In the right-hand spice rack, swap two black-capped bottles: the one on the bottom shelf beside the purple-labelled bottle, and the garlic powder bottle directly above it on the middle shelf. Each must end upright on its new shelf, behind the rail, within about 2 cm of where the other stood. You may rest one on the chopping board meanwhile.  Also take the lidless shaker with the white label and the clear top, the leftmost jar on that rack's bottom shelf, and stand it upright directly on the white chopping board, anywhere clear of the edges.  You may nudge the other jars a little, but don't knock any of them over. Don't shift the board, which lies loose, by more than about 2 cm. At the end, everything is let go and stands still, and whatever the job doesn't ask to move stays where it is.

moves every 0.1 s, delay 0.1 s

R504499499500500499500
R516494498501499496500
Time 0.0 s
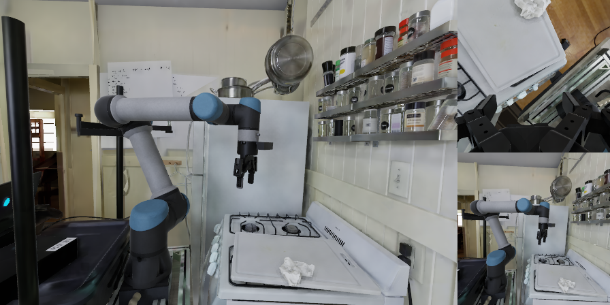C504 R517543419499600500449500414085

R533488495501498491500
R551480492502496486500
R565474488502495482500
R577466485502494478500
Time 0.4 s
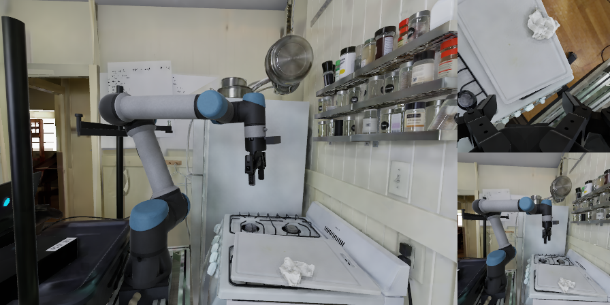C504 R530538417512599502452507412085

R585459481500493475500
R589452477499491473500
R589447472497490472500
R587443469495490471500
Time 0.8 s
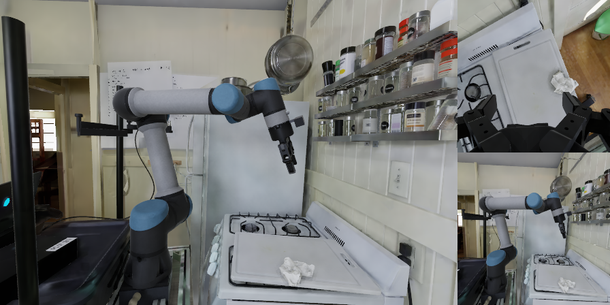C504 R565520408547588505469521407085

R583441468492490471500
R575440468491490471500
R567441468489490472500
R557445469489490474500
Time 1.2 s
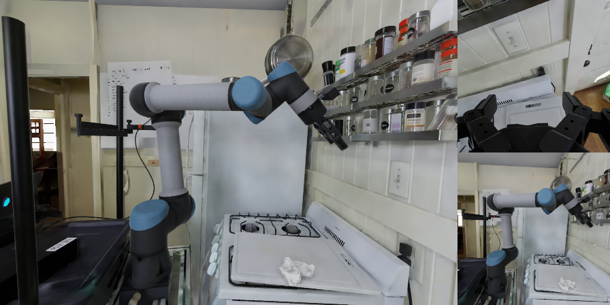C504 R593497397575566504489518402085

R547451471488491478500
R537459475489493481500
R528466479490495484500
R520476485492496488500
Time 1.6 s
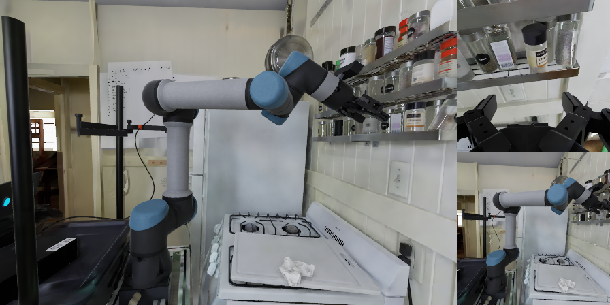C504 R608480388590544504502505400085

R511486490495497493500
R505496495498499497500
R501500497
R500502498
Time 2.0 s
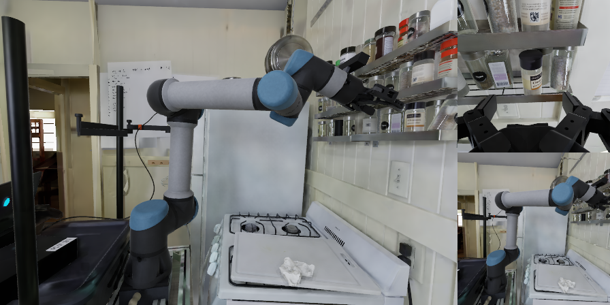C504 R611476385592538504504500400085

R500502499
R500502499
R500502499
R500502499
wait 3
R505503500500500500488
R509505500500500500488
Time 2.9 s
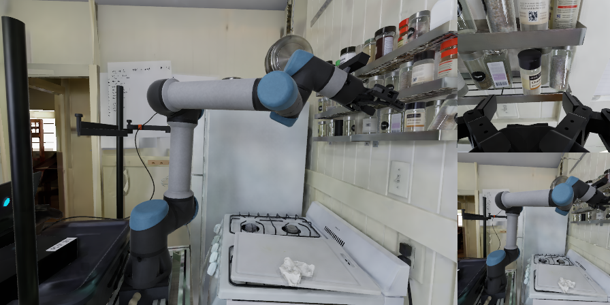C504 R611477385592538504504500400083

R513506500500500499479
R512505501500499499489
R513504502500499499483
R513503503500499499492
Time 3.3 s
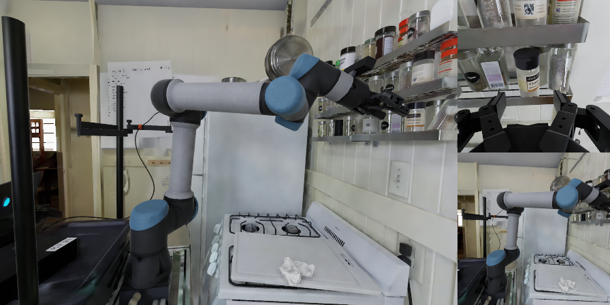C504 R616480384592538504504500400061

R514501504499500499492
R514499504
R514498504
R514498504
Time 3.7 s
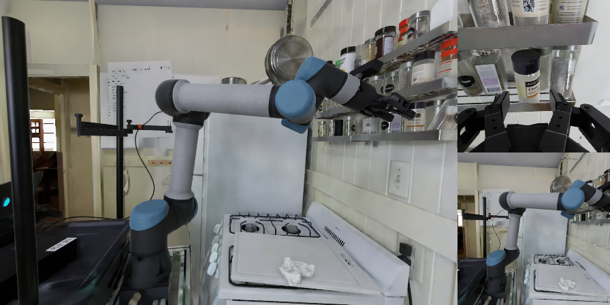C504 R621480384593537503504499400053

R514498504
R514498504
R514498504
R514499505
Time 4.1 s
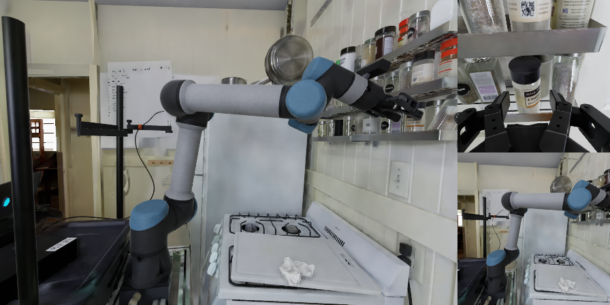C504 R625480384593537503504499400053

R513499505
R511499504
R508498504
R506498504
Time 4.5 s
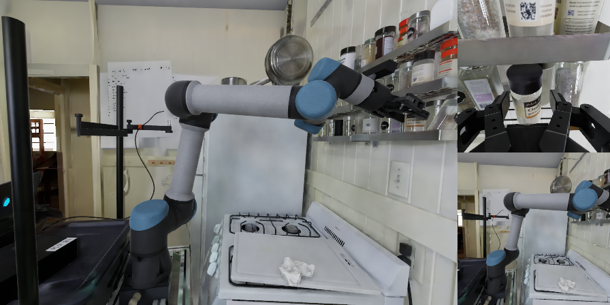C504 R629480384593537503504499400053

R504498504500499499473
R503499504500499499473
R501498504500500500476
R501499503500500500487
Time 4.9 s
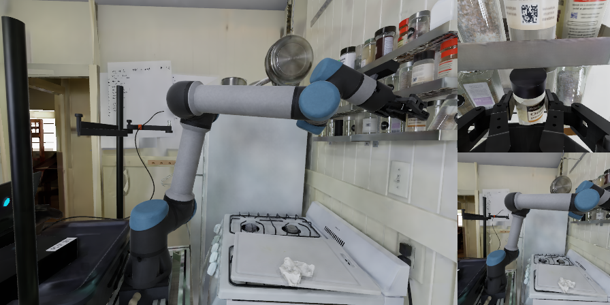C504 R630480385593537504505499400038

R502497503501500500487
R503495504501499499487
R501494504500500495490
R499493506500500491490
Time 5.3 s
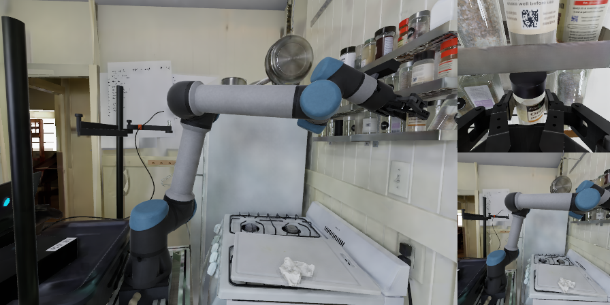C504 R631479385593535504505500400039

R497494507501500487490
R496495508501500486490
R494498507501500484490
R493499504501500484490
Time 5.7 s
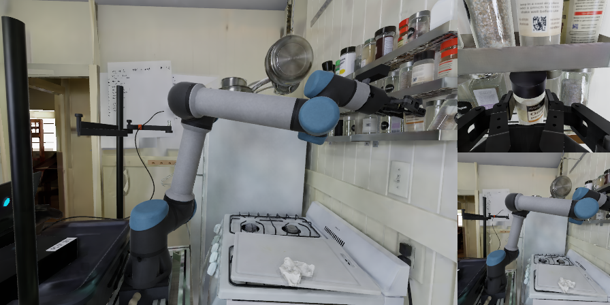C504 R630477387598521504504500400039

R493501503501499484490
R493500501501500484490
R493500500501500486490
R494500499501500488490
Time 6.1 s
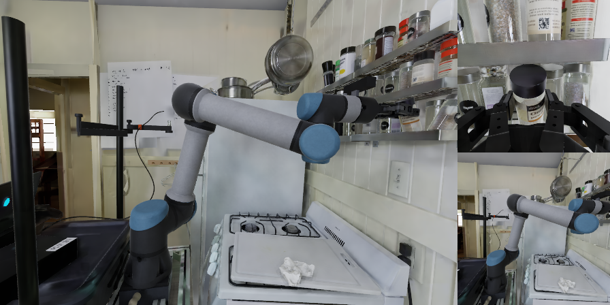C504 R627477388600497505505499400039

R494497498501500491490
R493494498501500493490
R490491498501501496490
R489490498
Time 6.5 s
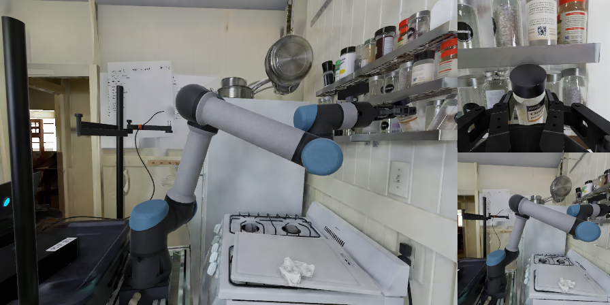C504 R625476388599488505505500400039

R487488498
R486487498
R481484499
R476481498
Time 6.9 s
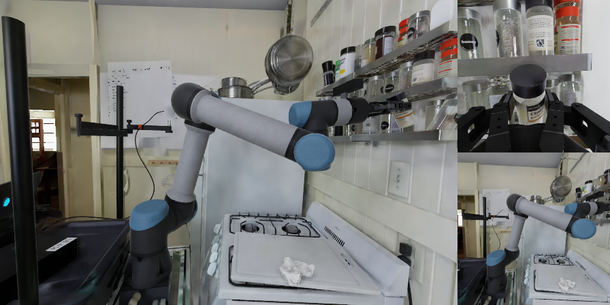C504 R620472388599488504504500400039

R469475498
R465472497
R467473498
R472477498
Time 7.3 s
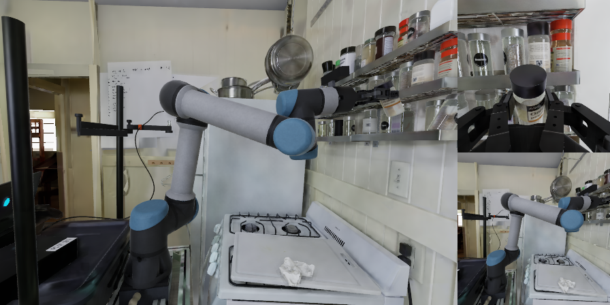C504 R608463387599488504504500400039

R484486499
R492493500
R499498500
R499498500
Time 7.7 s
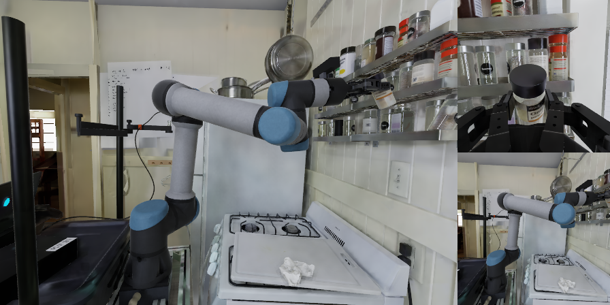C504 R605460387599488504504500400039

R499498500
R499498500
R499498500
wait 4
R502510500500500501490
R507538501500500504490
R513580504501500508490
R514620511501500512490
R506649520502501516490
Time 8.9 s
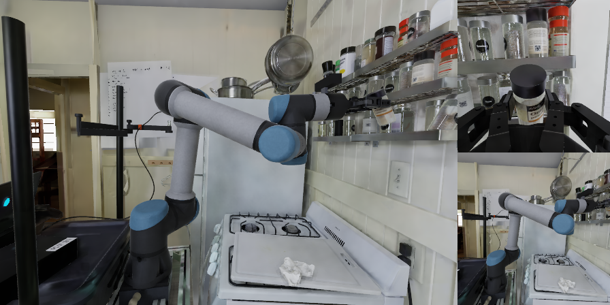C504 R608484388600496504504501400039

R500602516501500511490
R489608522501500513490
R475624531499499515490
R477610528500500513490
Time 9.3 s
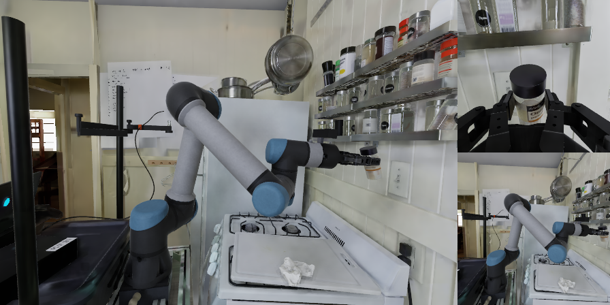C504 R604529396599513503503503400039

R466599530499499513490
R453600535499499515490
R457588532499499513490
R456570529498499511490
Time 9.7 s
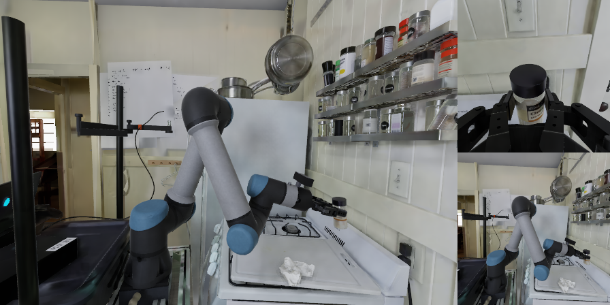C504 R589565407595530503503503400039

R452561527498498511490
R443569532498497514490
R463539520499498508490
R483518511499499504490
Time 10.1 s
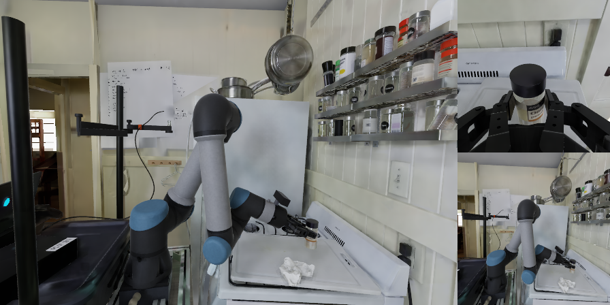C504 R574583416591542504504501400039

R495505504
R499502503
R499501502
R499501502
